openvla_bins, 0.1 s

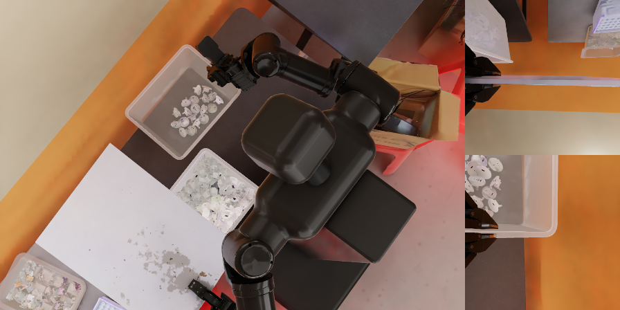R -60 -267 1944, -38 -20 90, 65 -75 11, 5. L -108 368 1794, -80 -59 6, 2 -13 -99, 9. Camera 2018, 0 -15 -99

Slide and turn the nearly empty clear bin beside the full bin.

122 136 127 128 128 129 0 128 128 128 128 128 128 0
